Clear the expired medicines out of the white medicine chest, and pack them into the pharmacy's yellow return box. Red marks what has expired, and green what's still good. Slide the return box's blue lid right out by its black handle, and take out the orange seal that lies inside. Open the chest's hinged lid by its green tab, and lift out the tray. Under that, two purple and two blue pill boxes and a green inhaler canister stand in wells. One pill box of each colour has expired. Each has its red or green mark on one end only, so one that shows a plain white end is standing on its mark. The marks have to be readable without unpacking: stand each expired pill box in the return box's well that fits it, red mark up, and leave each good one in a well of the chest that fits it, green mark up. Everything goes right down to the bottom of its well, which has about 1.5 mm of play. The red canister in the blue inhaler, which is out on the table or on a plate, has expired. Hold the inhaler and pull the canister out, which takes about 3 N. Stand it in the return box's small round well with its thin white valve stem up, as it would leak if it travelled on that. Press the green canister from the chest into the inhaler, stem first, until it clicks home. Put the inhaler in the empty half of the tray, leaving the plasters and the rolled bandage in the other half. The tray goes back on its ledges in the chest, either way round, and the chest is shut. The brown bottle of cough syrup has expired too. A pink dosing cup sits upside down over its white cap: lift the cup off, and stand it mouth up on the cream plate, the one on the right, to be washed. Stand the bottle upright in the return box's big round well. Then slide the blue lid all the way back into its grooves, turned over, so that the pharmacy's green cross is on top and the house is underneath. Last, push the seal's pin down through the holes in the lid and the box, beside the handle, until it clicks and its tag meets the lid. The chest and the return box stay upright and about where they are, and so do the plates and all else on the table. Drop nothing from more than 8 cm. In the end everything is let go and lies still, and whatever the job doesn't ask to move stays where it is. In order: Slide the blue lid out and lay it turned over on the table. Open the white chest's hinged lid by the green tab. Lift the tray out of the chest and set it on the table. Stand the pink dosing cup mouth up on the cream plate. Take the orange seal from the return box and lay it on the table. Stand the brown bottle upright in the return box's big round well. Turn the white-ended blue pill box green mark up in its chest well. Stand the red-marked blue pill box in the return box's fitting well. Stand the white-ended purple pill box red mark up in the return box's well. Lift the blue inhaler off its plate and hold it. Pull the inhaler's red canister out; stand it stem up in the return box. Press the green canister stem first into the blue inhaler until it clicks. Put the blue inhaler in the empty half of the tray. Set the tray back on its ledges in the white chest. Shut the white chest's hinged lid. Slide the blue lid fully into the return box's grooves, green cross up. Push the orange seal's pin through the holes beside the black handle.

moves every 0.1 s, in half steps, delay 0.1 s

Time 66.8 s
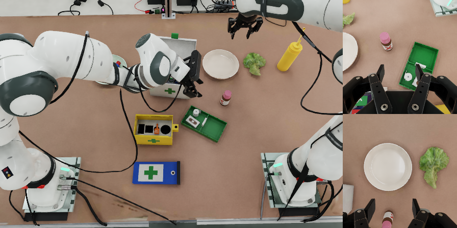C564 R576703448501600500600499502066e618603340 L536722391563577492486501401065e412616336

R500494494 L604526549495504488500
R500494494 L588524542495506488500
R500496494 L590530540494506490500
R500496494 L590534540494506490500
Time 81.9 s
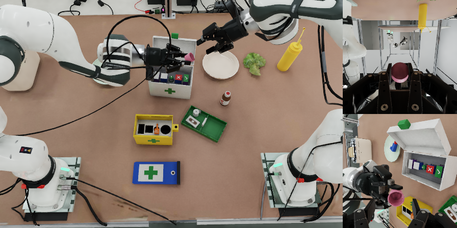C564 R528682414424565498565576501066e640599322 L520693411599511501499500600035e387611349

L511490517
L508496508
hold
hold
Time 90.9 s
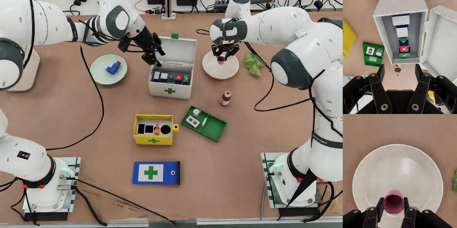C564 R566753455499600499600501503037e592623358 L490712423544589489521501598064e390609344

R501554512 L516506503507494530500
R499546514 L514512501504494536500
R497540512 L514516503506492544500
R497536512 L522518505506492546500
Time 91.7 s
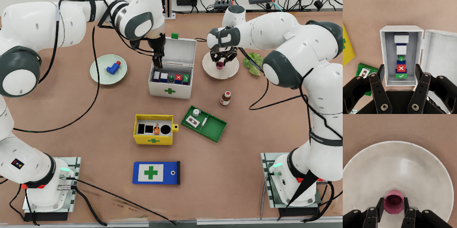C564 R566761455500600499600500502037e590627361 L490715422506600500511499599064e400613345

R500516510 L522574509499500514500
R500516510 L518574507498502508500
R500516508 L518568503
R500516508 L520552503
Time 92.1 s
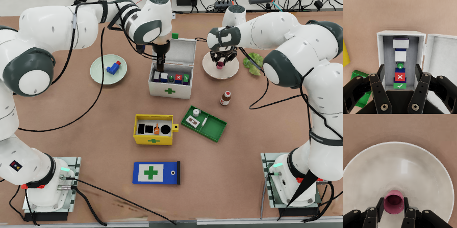C564 R566761456500600499600500501037e590628361 L489724423499600499510501599064e404618348

R500516508 L522542503
R500516508 L522534503
R500516508 L522532503
R502516508 L522532501
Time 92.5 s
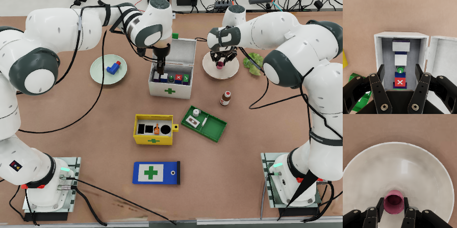C564 R566761456500600499600500501037e590628361 L489728423499600499510501600064e405620350

R500516508 L522534501
R500516508 L522536499
R502516508 L520534499
R502516506 L520528499
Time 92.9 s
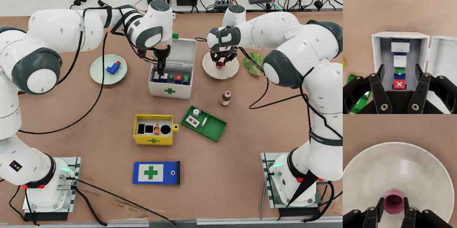C564 R566761456500600499600500501037e590628361 L490731423499600499510501599064e406620350

R502516506 L518522499
R502516506 L518518499
R502516506 L518516497
R502516506 L518516497
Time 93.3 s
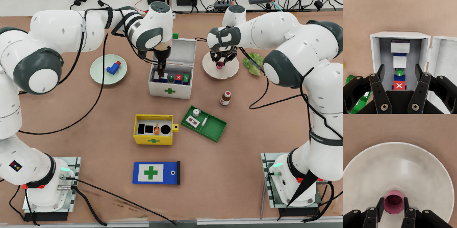C564 R566761456500600499600500501037e590628361 L490732423499600499510501599064e407621351

R502516506 L518516497
R502516506 L516514497
R502516506 L510510498
R502516506 L506504502
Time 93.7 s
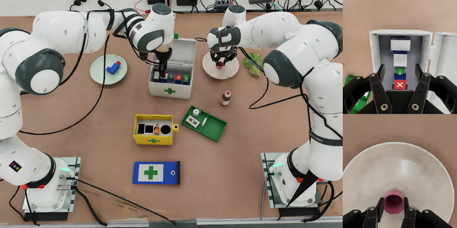C564 R566761456500600499600500501037e590628361 L492734423499600499511501599064e407622351

R502516506 L502500504
R502516506 L500496504
R502516506 L502496504
R502516506
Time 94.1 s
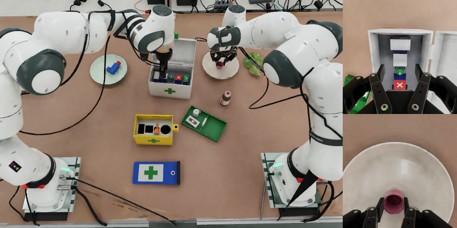C564 R566761456500600499600500501037e590628361 L492734423499600500511500599064e408622351

R502516506
R502516506
R502516506
R502516506
R502516506
R502516506
R502516506
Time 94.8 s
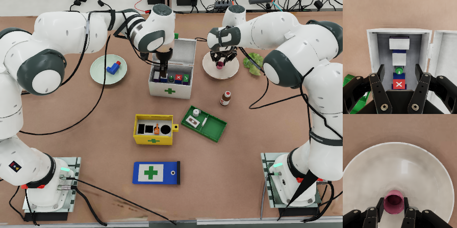C564 R566761456500600499600500501037e590628361 L492734423500600500511500599064e408622351

R502516506
R500508504
R500502502
R500502500502500498518
R502502500502500498518
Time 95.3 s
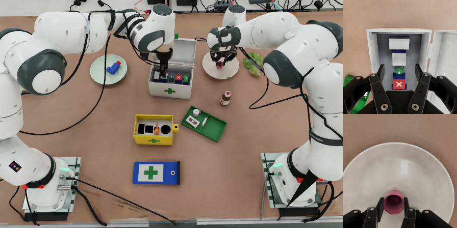C564 R566761456499600499600501501037e590628361 L492734423500600500512500599064e408622351

R502502500502500498518
R502502498502500498511
hold
R502496498
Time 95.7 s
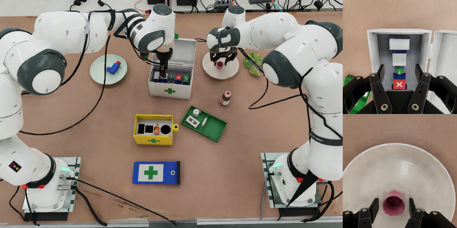C564 R566762456500600500600500501055e590628361 L492734423499600500512500599064e408622351

R502494496
R502494496
R502494496
R502494496
R502494496
R502468496
R502440496
R504410490
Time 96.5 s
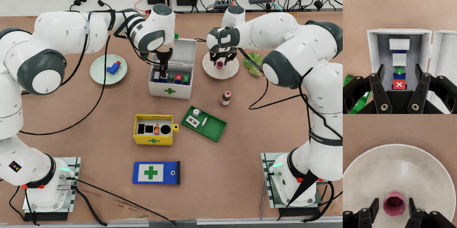C564 R565760457500600501600500501055e590626360 L492734423499600500512500599064e408622351

R505390480
R504398456
R503412436494500500500
R500438410494500500500
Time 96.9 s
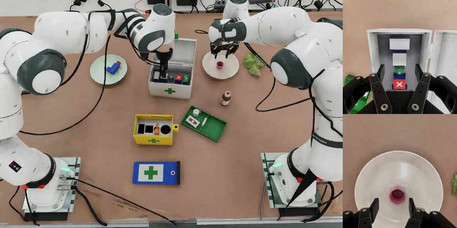C564 R564745456500600503600500501055e594620355 L492734423499600500512500599064e408622351

R499456394494500500500
R499468390
R499470390
R499468394
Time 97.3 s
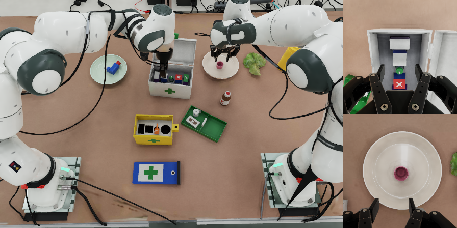C564 R562740442500600500600500501055e599612347 L492734423499600500512500599064e408622351

R499466396
R502470418
R502468418500502502500
R502468416
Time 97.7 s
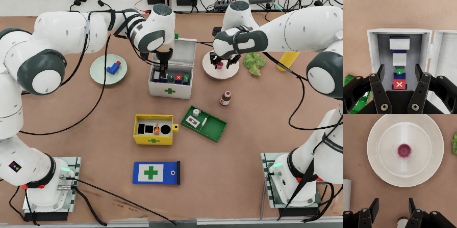C564 R561736429501600500600499501055e606606339 L492734423499600500512500599064e408622351

R500466410
R499472424
R496470420
R496470418
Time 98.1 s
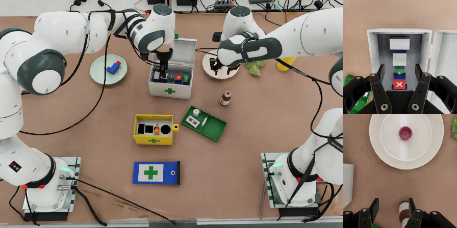C564 R559732418501600500600499500055e615602334 L492734423499600500512500599064e408622351

R492468410
R493472424
R487470421500502504500
R483470421
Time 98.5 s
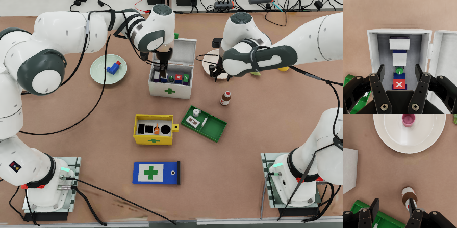C564 R557729407501600500600499500055e623600330 L492734423499600500512500599064e408622351

R480468413
R485472427
R481474427
R477474427
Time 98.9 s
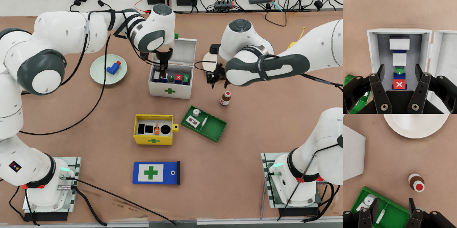C564 R551726394499600500600501499055e629599326 L492734423499600500512500599064e408622351

R469474421
R477478435
R471478439
R465480440
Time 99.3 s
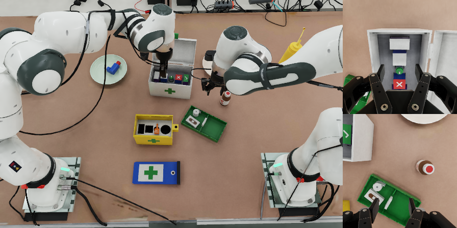C564 R544724384498600500600502499055e631598324 L492734423499600500512500599064e408622351

R457480436
R464482448
R456482452498502496493
R446482456498504496493
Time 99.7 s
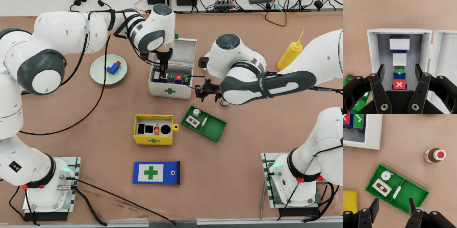C564 R538723376498600501600502500054e630598323 L492734423499600500512500599064e408622351

R432482453498504496494
R440488461
R431496465496502496500
R425502469494502494500
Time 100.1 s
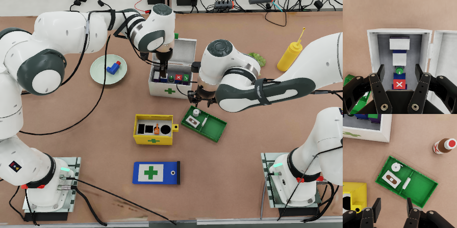C564 R530720369497600502600503500048e627598322 L492734423499600500512500599064e408622351

R413504468494504494500
R425506477496504494500
R421508475496502494500
R417508474496502494500
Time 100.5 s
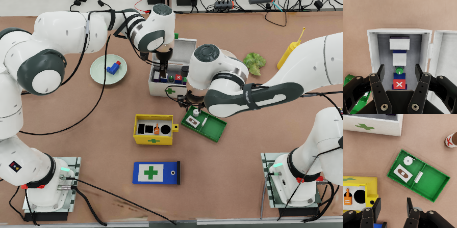C564 R519720364497600502600503499048e620599322 L492734423499600500512500599064e408622351

R407506470494502494500
R423506475494504494500
R419506474494502494500
R415508472496502494500
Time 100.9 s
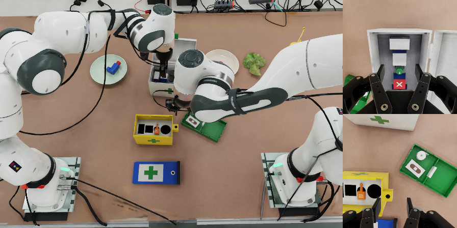C564 R508720360498600502600502499048e611601322 L492734423499600500512500599064e408622351

R407506468496502494500
R421506473496504494500
R419510472494504494500
R419512472494502494500
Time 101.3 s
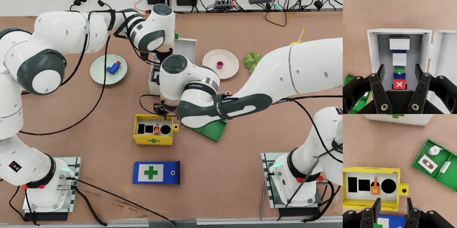C564 R497720355498600502600502499048e603603322 L492734423499600500512501599064e408622351

R419512472494502496500
R435512479494502496500
R447522482494502496500
R457526486494502494500
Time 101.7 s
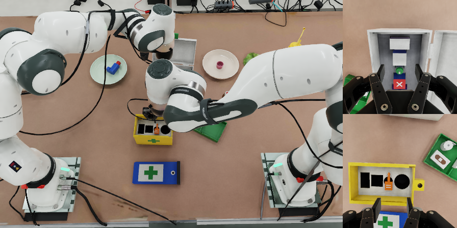C564 R487722352498600502600502499048e595607321 L492734423499600499512501599064e408622351

R465528486494502494500
R472530489494504496500
R480530491494504496500
R486528493496502496500
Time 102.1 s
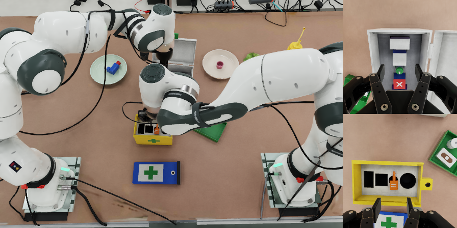C564 R485725351499600502600501499048e592609321 L492734423499600499512501599064e408622351

R486526495
R484524495
R484526497
R484522497
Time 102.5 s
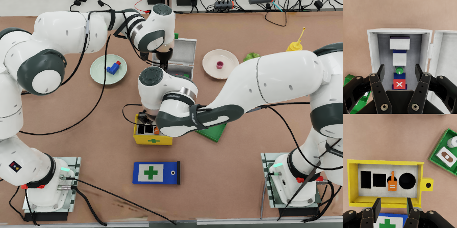C564 R485728350500600502600500499048e590610321 L492734423499600499512501599064e408622351

R484518497
R484514497
R484510497
R486508497
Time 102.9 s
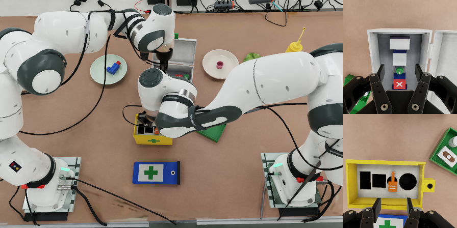C564 R484729350500600501600500499048e589610321 L492734423499600499512501599064e408622351

R490506500
R494502502
hold
hold
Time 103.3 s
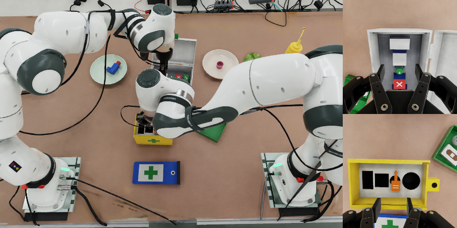C564 R483730350500600501600500498048e587611322 L492734423499600499512501599064e408622351

R504498500
R506498498
R506498498
R506498498
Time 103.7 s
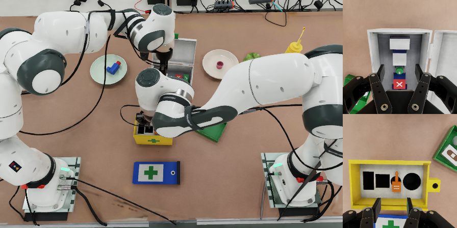C564 R483730350500600501600500498048e587611322 L492734423500600499512501599064e408622351

R506498498
R506498498
R506498498
R506516502
R504536506
R504558510
R501570512
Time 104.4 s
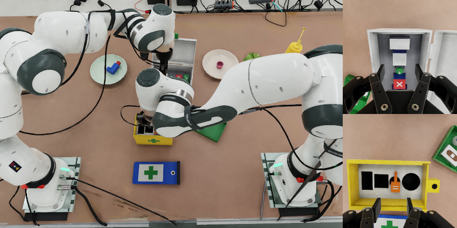C564 R484732351501600500600499499048e586612322 L492734423500600499512501599064e408622351

R495562512
R494554508
R494546506
R494532504
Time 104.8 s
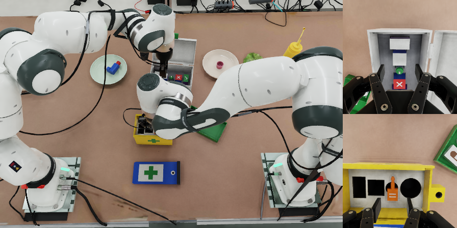C564 R484741352502600500600498498048e583615323 L492734423500600499512501599064e408622351

R494528502
R494528502
R494528502
R496530502
